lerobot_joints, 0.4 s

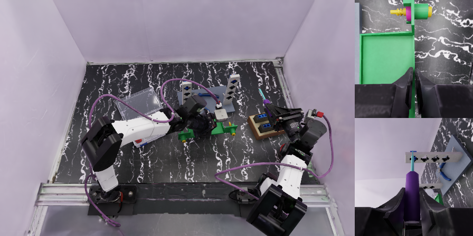R joints -37 47 19 19 -49 79, 285 -327 223, 97 22 -11, -9 -10 -99, 22. L joints -55 101 72 -15 19 16, 226 -100 126, 12 -75 -65, -98 -17 2, 3. Camera -186 13 939, 51 2 -86, 1 -100 -2
{"right_j1.pos": -36.5, "right_j2.pos": 47.1, "right_j3.pos": 19.4, "right_j4.pos": 18.8, "right_j5.pos": -48.6, "right_j6.pos": 79.5, "right_grip.pos": 25, "left_j1.pos": -54.9, "left_j2.pos": 100.5, "left_j3.pos": 71.8, "left_j4.pos": -14.7, "left_j5.pos": 19.3, "left_j6.pos": 16.2, "left_grip.pos": 3}

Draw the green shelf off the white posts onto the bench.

{"right_j1.pos": -21.8, "right_j2.pos": 44.4, "right_j3.pos": 13.7, "right_j4.pos": 26.6, "right_j5.pos": -34.4, "right_j6.pos": 86.9, "right_grip.pos": 0, "left_j1.pos": -57.1, "left_j2.pos": 98.5, "left_j3.pos": 60.5, "left_j4.pos": -1.7, "left_j5.pos": 14.6, "left_j6.pos": 12.7, "left_grip.pos": 0}
